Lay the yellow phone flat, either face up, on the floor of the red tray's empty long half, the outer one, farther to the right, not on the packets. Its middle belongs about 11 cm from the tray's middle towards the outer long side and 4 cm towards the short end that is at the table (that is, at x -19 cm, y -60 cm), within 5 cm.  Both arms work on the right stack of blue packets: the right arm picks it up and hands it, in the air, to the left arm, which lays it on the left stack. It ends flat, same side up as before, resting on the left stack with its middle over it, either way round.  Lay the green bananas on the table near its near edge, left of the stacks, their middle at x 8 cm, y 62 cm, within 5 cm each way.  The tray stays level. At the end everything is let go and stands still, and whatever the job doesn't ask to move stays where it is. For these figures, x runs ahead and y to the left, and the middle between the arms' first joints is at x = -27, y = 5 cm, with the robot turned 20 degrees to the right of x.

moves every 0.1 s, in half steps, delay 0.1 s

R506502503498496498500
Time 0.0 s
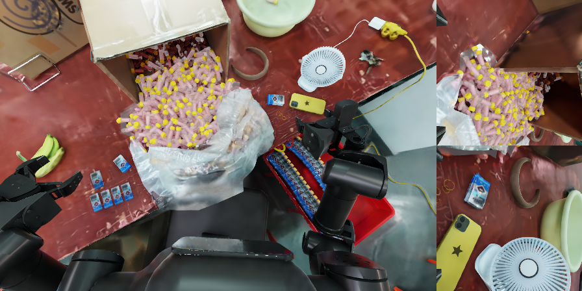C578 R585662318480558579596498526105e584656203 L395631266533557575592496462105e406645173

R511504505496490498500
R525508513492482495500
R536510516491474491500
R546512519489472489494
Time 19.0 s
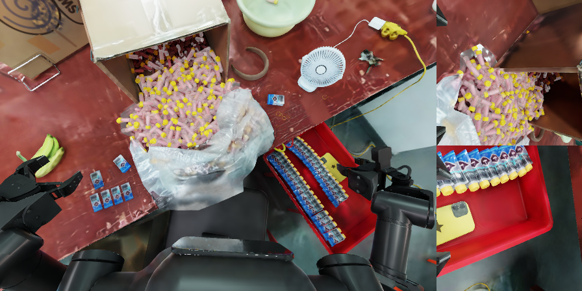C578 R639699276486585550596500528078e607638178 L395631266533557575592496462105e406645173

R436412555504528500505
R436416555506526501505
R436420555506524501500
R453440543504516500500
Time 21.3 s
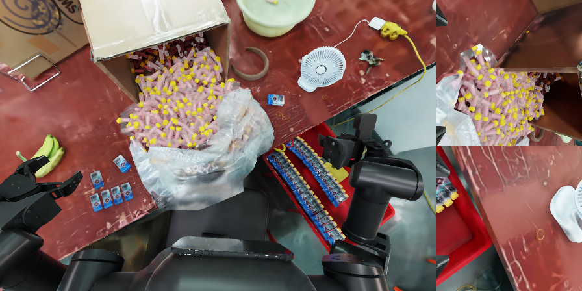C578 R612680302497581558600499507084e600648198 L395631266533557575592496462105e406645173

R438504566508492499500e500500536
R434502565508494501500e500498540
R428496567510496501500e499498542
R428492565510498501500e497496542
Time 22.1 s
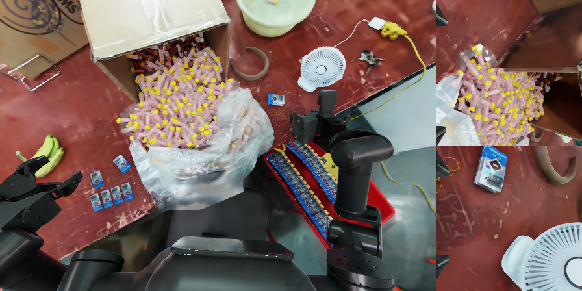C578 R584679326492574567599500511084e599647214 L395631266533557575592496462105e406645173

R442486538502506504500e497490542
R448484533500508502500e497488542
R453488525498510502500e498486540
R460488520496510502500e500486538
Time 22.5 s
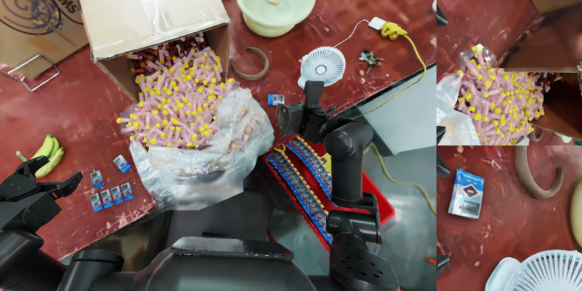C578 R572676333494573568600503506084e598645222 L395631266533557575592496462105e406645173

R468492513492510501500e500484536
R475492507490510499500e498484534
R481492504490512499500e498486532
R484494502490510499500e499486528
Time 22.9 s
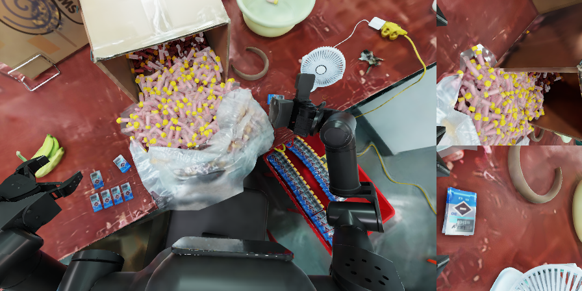C578 R565675335498577563600504498084e597642229 L395631266533557575592496462105e406645173

R490498499490510497500e499486524
R494498497490510495500e500488522
R496498496490508497500e500488518
R500498496492506497500e500490514
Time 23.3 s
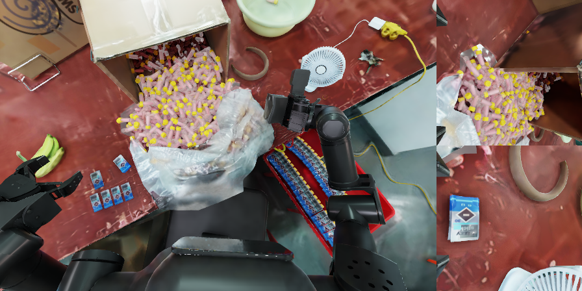C578 R562674334504582557600502491084e597640234 L395631266533557575592496462105e406645173

R504498498494504497500e501492510
Re501496506
R504500500e502498502
R506502499
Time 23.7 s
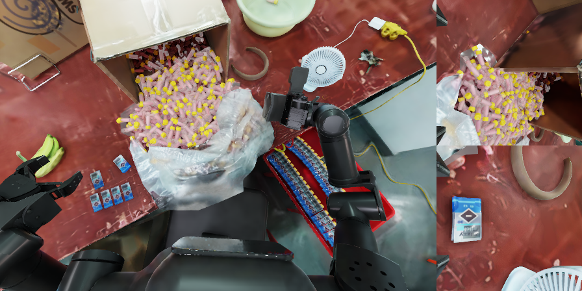C578 R562674333505584555599501489084e597639236 L395631266533557575592496462105e406645173

R506502499
R504502500
hold
hold
R504500500
R504500500
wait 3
R505510509
R506520517
R504530521498498500500
R500532522498496500500
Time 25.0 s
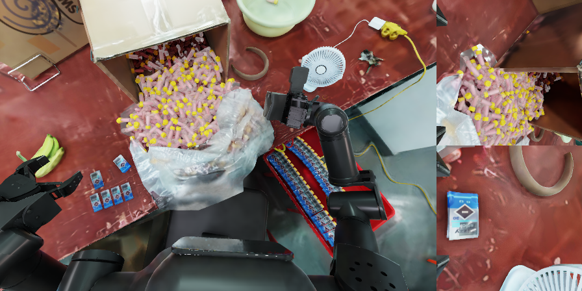C578 R563677336506584554599500489084e597638237 L395631266533557575592496462105e406645173

R500530518
R499520512
R499518508500498500500
R497516506
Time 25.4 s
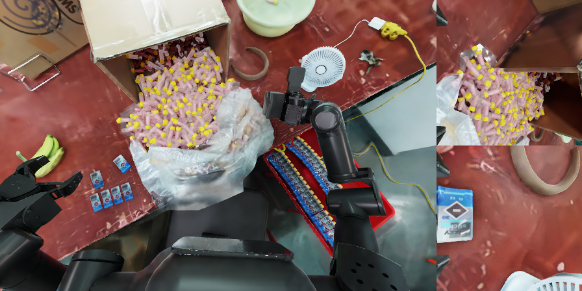C578 R564682339506584554600500490084e596638238 L395631266533557575592496462105e406645173

R500516504
R498516504
R498514504
R496514502
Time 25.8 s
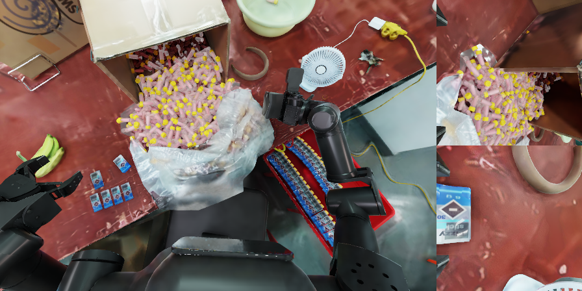C578 R564685340506584554600499491084e596638239 L395631266533557575592496462105e406645173

R498512502
R498508500500498502470
R496504500500498502470
R498502498500500500478
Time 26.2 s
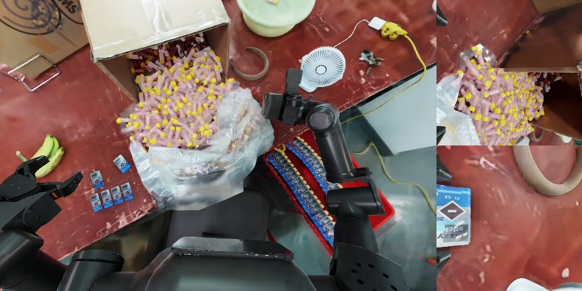C578 R563686340504584554600500491072e595638239 L395631266533557575592496462105e406645173

R500504498500500500489
R500504498500500500489
R500504498500500500489
hold
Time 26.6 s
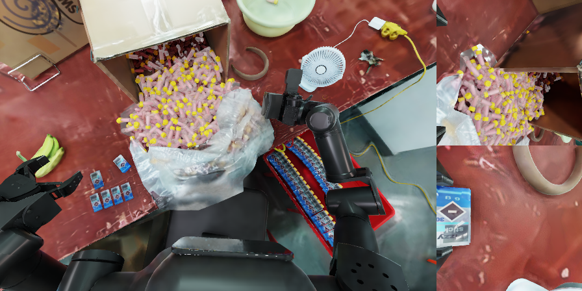C578 R563686341504584555600500491067e596638239 L395631266533557575592496462105e406645173

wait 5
R498486498500498498490
R496472498500496498490
R488444497502486496490
R484420498507478495490
R469418493511470493490
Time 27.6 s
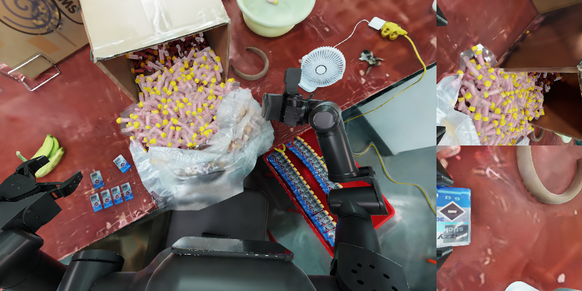C578 R561681338502584554600498499067e597636239 L395631266533557575592496462105e406645173

R456430483511466493490
R441442473509462493490
R437446471509462491490
R435446471511462491490
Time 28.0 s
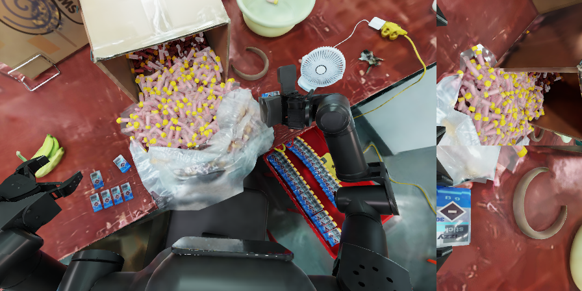C578 R552669334492581558597493522067e601632241 L395631266533557575592496462105e406645173

R435446471511462493490e524460517
R437446471511462491490e528452521
R441446471511462489490
R437448469511462491490
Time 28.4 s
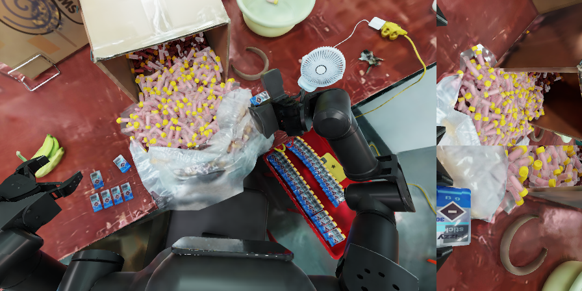C578 R539660327481578559587486547067e604626244 L395631266533557575592496462105e406645173

R437446471511462491490
R435446471509462491490e508444533
R433444470511462491490e508436537
R441446471511464489490
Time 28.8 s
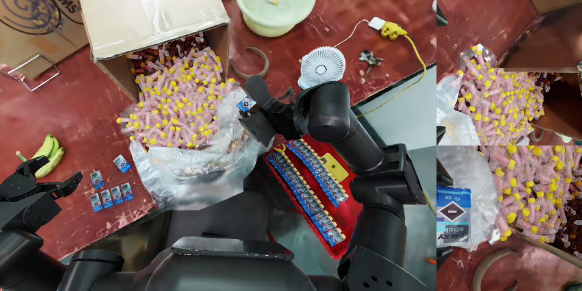C578 R526651319469577556570479568067e604619249 L395631266533557575592496462105e406645173

R439446469511464491490
R433446470511462493490e492444535
R433446468511460491490e492432535
R439446471513462489490
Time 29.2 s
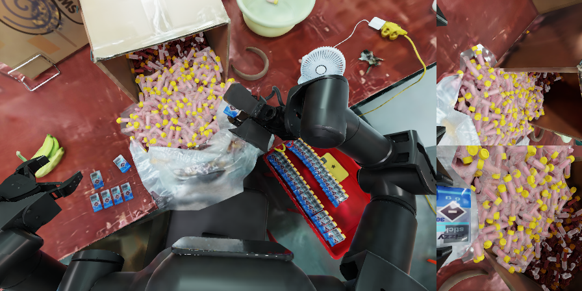C578 R513642312459576551549471582067e603609256 L395631266533557575592496462105e406645173

R437444471513464491490
R433446466511462493490e481430530
R435446467511462491490e483418528
R441448469513464491490
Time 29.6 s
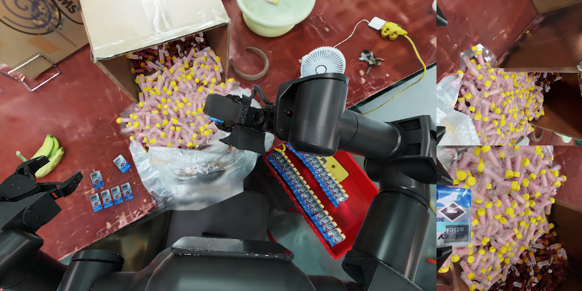C578 R501633305451576543524464590067e599598262 L395631266533557575592496462105e406645173

R439450469511464491490
R454462477509474495490
R469472487506484497490
R487486494504492498490e496466502
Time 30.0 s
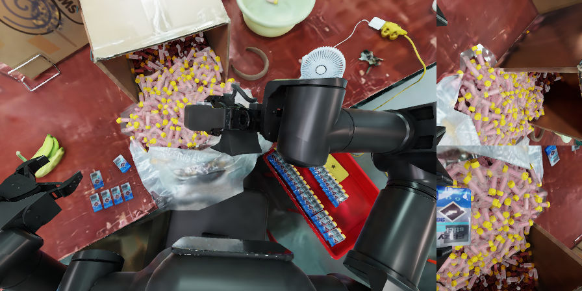C578 R491626300446576536503459591067e595587265 L395631266533557575592496462105e406645173

R492490499e500474500
R502494504
R500496504
R500496502
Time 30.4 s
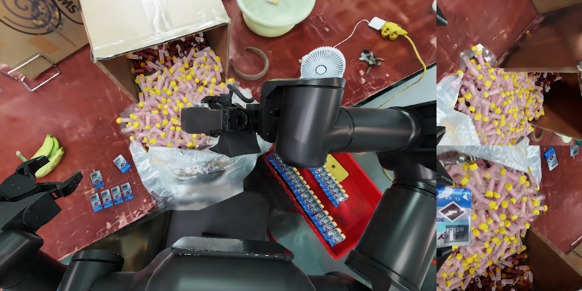C578 R490625299446576535500458591067e595584266 L395631266533557575592496462105e406645173

R500496502
R500494502
R498494502
R498494502
R498494502
R498494502
R498494502
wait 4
L506500505500502500500e500502504
L518500518504508500500e500506514
L538500538508518499500e501512530
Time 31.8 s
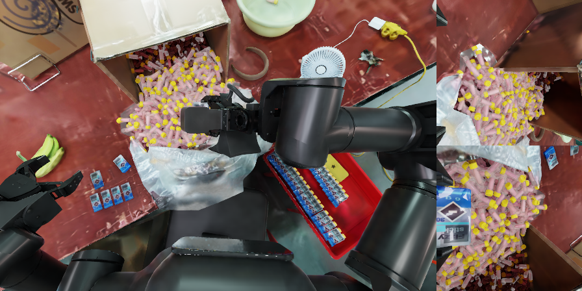C578 R489624299445576536501458591067e595584266 L396631267534557575592496461105e406645174

L558500555510528499500e499518546
L579496569512536499500e499520560
L598490577516542502500e498520572
L614486577518548502500e501518579
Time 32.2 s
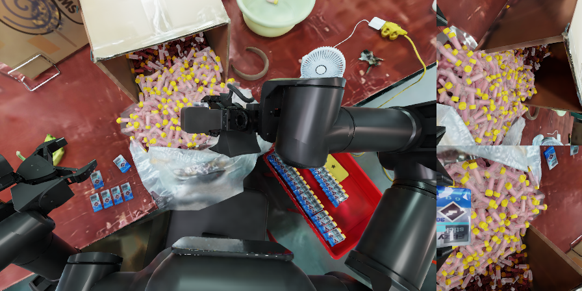C578 R489624299445576536501458591067e595584266 L408630278549551571582500443105e406648183

L627482574520552504500e504516587
L637476567521554508500e504510591
L644474558523554511500e504504591
L646474544523554513500e506500587
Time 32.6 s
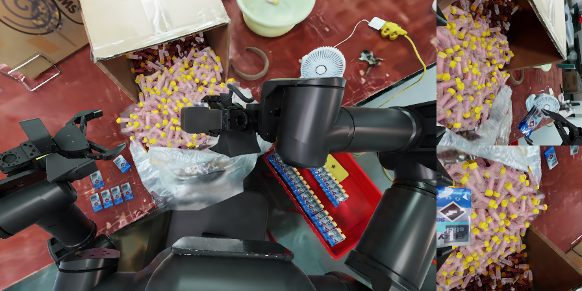C578 R489624299445576536501457591067e595584266 L434626293570544556556514418105e407651200

L641476532523552515500e507494585
L633480519520548516500e506490577
L620486507518544516500e506488569
L603490499517538514500e506488557
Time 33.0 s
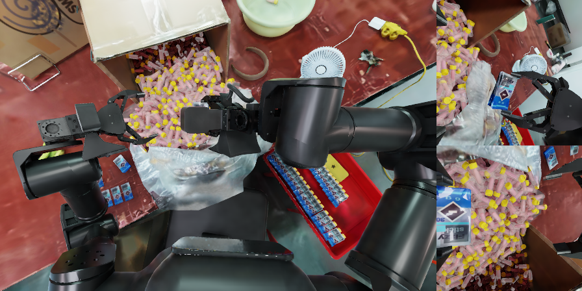C578 R489624299445576536501457591067e595584266 L462621299582545536522532408105e408650216

L581494495515532512500e505488545
L559498494511524509500e502490532
L535502496505514507500e502492520
L514502500502504504500e501496508
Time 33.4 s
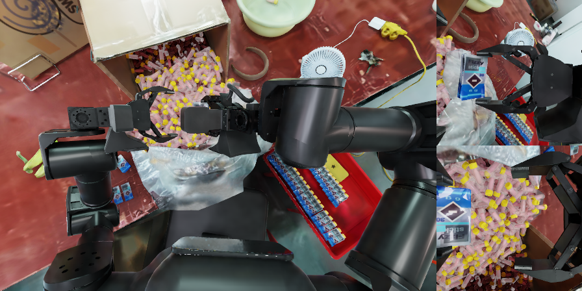C578 R489624299445576536501457591067e595584266 L477620298584548523501542409105e409648225

hold
hold
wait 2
L516508502e506502501
L550520505e517506506
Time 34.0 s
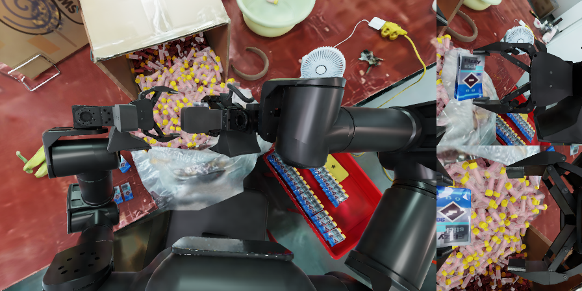C578 R489624299445576536501457591067e595584266 L478621298584550523500542409105e410648226

L562524505e521508508
L538514498e513504506
L510504499
hold
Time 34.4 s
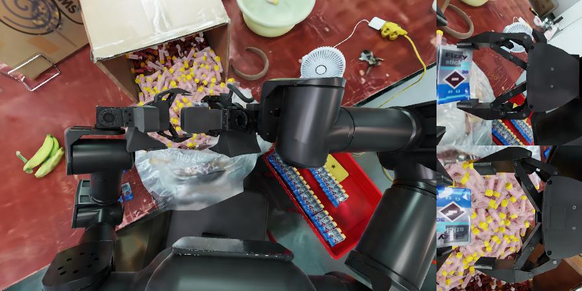C578 R489624299445576536501457591067e595584266 L486624299584550522499542409105e412649227

hold
hold
L500498500502500500460
L500498500502500500460
L500500500500500500460
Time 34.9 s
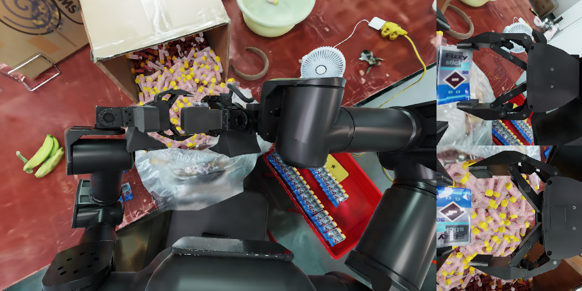C578 R489624299445576536501457591067e595584266 L486624299584550523499542409088e412649227

L500500500500500500477
L500500500500500500488
L500500500500500500488
L500500500500500500488
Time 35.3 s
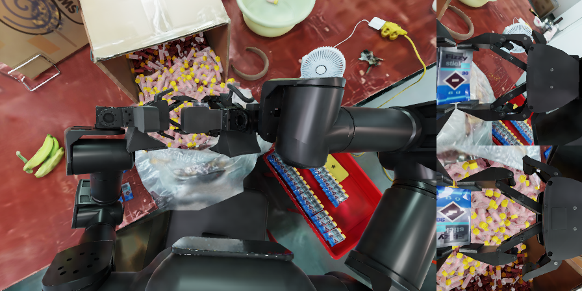C578 R489624299446576536501458591067e595584266 L486624299584550523500543409067e412649227

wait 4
R500500500500500500526
R500500500500500500526
R502502500500500500520
R502502500500500500506
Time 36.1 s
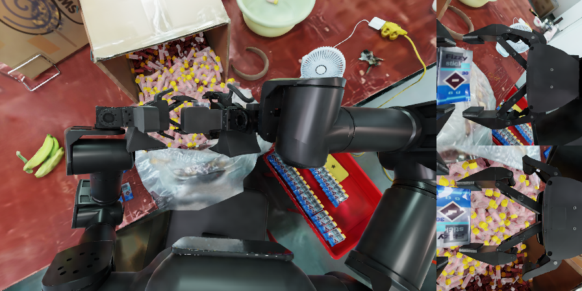C578 R489624300445576536501457590089e595584266 L486624299584550523500543410067e412649227

hold
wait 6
R519460490e513478491
R556390466e539440472
R562362463e546430463
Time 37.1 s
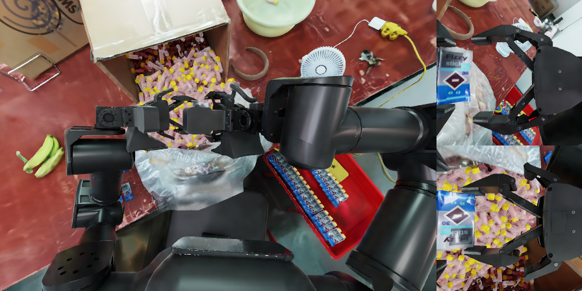C578 R493620296446577533500460592092e597582265 L486624299584550523500543410067e412649227

R534410486508502503500e524458479
R508470497
hold
hold
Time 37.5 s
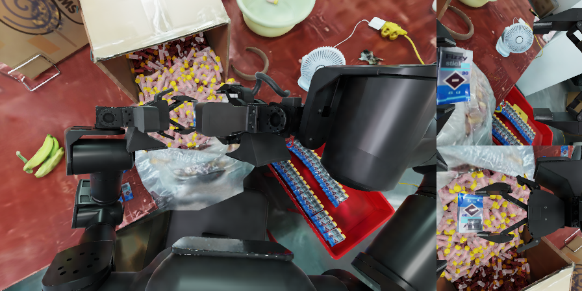C578 R499606293446576535501458591092e602574260 L486624299584550523500543410067e412649227

R500496502
R500496502
L496502500e500502496
L482506502496496496490e500506486
L459514508491490491490e499512470
L437522509487482489490e499516456
L415532507485478488490e498518441
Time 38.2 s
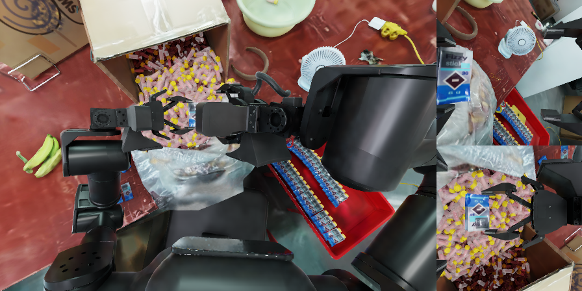C578 R499606293446576536501458591092e602574260 L481626299585547525505539408067e412650222

L395540501481474486490e498518429
L378550495479470486490e497514417
L365556483479466488490e498510409
L355560468479464490490e499504403
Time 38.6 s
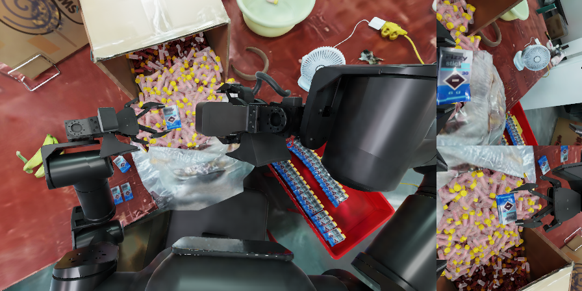C578 R499606293446576536501458591092e602574261 L460634299583543534525525407067e412653208

L348560453479462492490e497498399
L346560441479462494490e497490397
L351554427480464498490e497482401
L358544420482466500490e498476407
